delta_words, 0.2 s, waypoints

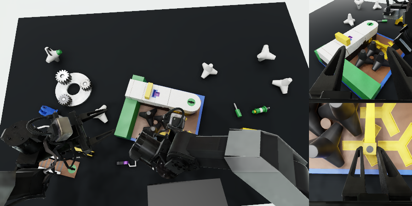R 53 632 85, 11 86 50, 97 1 -24, 16. L -129 498 107, 89 10 44, 43 3 -90, 53. Camera 677, 0 95 30, 100 0 0

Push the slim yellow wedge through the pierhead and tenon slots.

R right 1 down 4 away 2 tipaway 0 close 16 L right 0 tipaway 0 open 1
